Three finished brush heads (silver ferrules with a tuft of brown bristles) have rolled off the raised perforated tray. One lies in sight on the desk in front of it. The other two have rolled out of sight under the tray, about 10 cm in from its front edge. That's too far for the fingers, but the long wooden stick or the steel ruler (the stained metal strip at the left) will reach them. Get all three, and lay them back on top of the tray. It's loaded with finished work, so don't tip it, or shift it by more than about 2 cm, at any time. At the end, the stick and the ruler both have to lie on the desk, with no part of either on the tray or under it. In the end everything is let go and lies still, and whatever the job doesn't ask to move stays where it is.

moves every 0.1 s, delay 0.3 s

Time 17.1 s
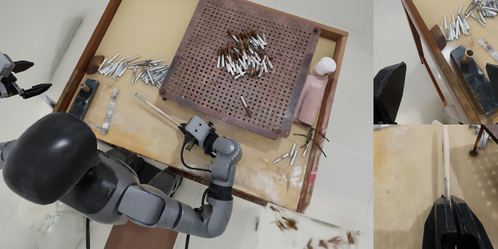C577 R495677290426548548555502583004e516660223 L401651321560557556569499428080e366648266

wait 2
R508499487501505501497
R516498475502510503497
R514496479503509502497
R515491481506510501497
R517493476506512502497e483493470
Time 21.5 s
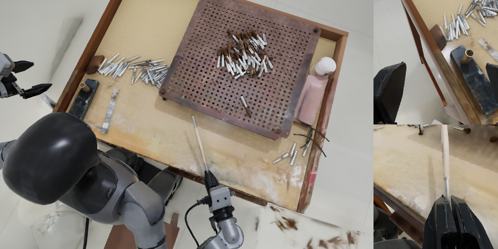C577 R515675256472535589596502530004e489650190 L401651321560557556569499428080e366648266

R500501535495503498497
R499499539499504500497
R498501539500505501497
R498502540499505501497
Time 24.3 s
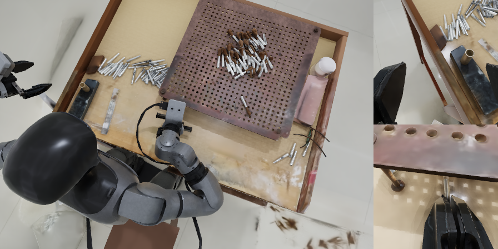C577 R496683308518557580598501478004e516665237 L401651321560557556569499428080e366648266

R534498493500514498497
R534498490499515497497
R533498487499516497497
R533498485499515497497
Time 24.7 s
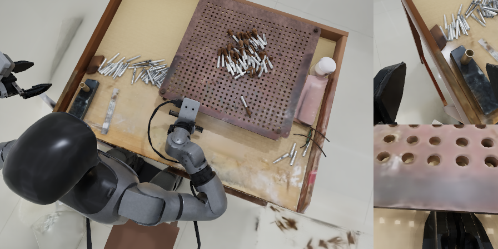C577 R507683307526557578594502467004e518662234 L401651321560557556569499428080e366648266

R532498483499514498497
R531498483499513498497
R528498484500511498497
R526498485500510498497
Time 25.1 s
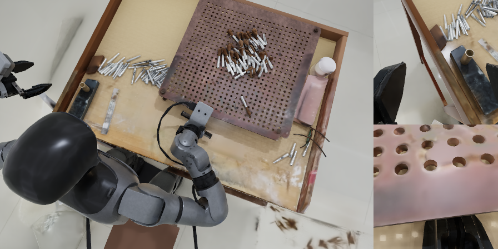C577 R517683303540558571587501450004e518661230 L401651321560557556569499428080e366648266

R515490486502504495497e497497486
R504482488504499493497e497495483
R509481489504492493497
R519481491505489494497
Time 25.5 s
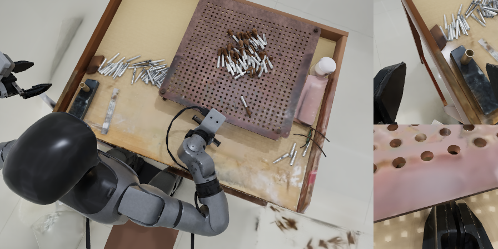C577 R526683297549558565579501439004e517659224 L401651321560557556569499428080e366648266

R532481492505487495497
R534482494506487496497
R533482496505489495497
R528484497504490495497
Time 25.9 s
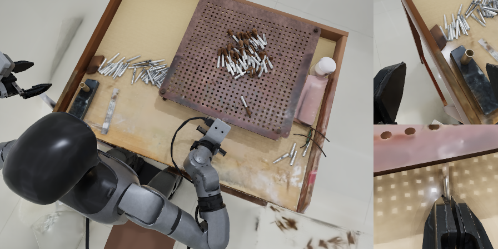C577 R529682290544558568584500445004e516653215 L401651321560557556569499428080e366648266

R520486500503494495497
R518489499502495495497
R516490499502495495497
R516491498501496495497
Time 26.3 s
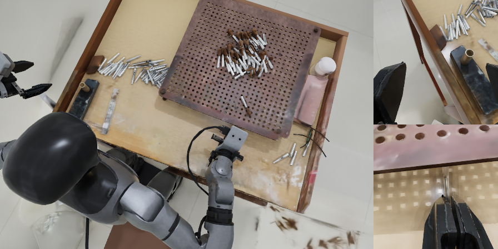C577 R538681287535557575590503456004e515647208 L401651321560557556569499428080e366648266

R515491499501496495497
R513491500501496496497
R513491499501497496497
R512491500501497496497
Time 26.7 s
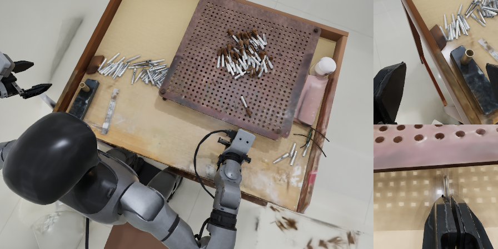C577 R542680285531556577592503461004e514646207 L401651321560557556569499428080e366648266

R512491500501497495497
R511491501501498495497
R508491502501499495497
R506491503501499496497
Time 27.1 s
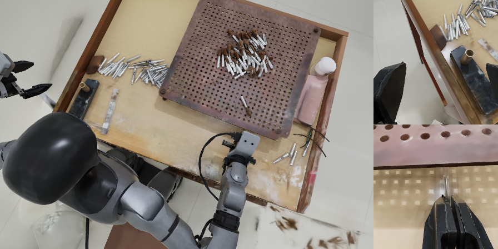C577 R544680284528556578593504464004e514645207 L401651321560557556569499428080e366648266

R505492503501499496497
R505492503501500496497
R505492503501500496497
R504493503501500497497
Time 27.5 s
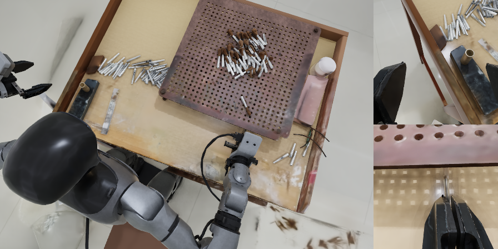C577 R545680284527556578594503465004e514645207 L401651321560557556569499428080e366648266

R503495502
R502498501
hold
hold
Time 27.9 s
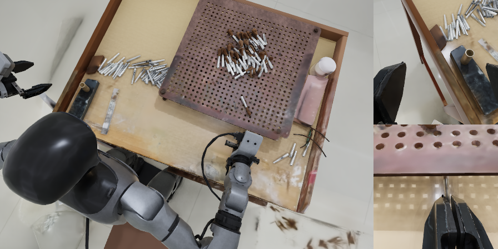C577 R546678284528554579594501466004e514644207 L401651321560557556569499428080e366648266

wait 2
R511502496499498500497
R523503492499497501497
R526506493498497501497
R520510497497498501497
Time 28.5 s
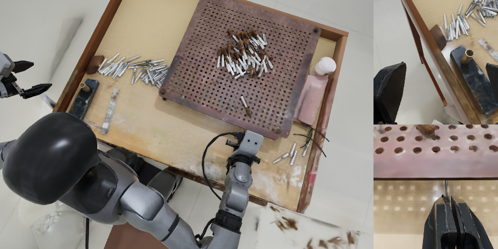C577 R547678285528554579594501466004e515644208 L401651321560557556569499428080e366648266

R510514500496499502497
R505516500495500502497
R502512499496500501497
R500507498
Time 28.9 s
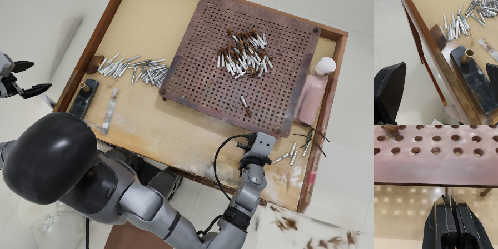C577 R555679284526556579595501469004e517643211 L401651321560557556569499428080e366648266

R496503500498494501497
R492501502497489501497
R490501503497485501497
R488501503498484500497
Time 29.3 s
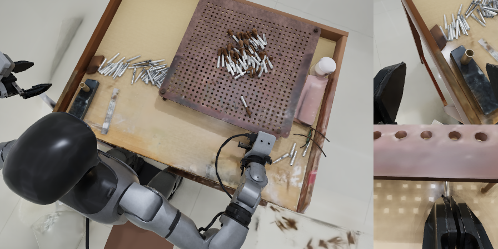C577 R555683284524559577595501470004e518644212 L401651321560557556569499428080e366648266

R488502502498483500497
R487502502498483500497
R487502501498483500497
R486502500499483500497
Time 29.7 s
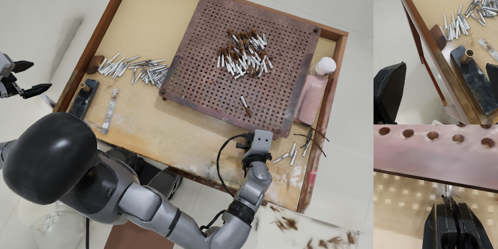C577 R551682285510560579599501487004e519642214 L401651321560557556569499428080e366648266

R486501500499483500497
R486501500499483500497
R485502498498483500497
R484502497498483500497
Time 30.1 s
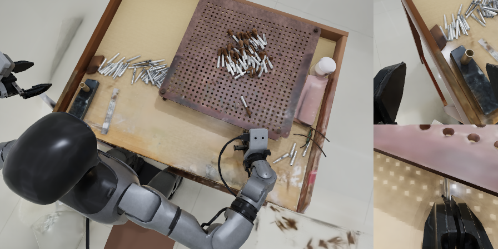C577 R547682286493561579600501508004e520642216 L401651321560557556569499428080e366648266

R482502496498483500497
R482502496499483500497
R482502495499483500497
R482502494499483500497
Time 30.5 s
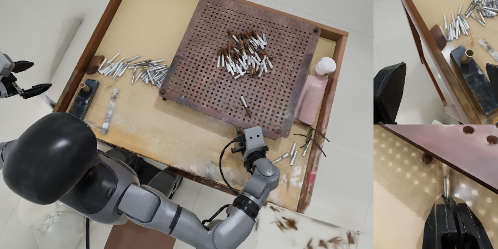C577 R542682286477562575596501529004e520643218 L401651321560557556569499428080e366648266

R482501493499483500497
R482501493499483501497
R480501492499483501497
R479501490499484500497
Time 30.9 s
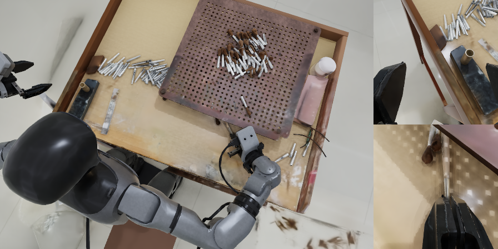C577 R536682284462563568588501548004e521643219 L401651321560557556569499428080e366648266

R478501488499488500497
R478500488499493500497
R481498490500496500497
R485498495501498502497
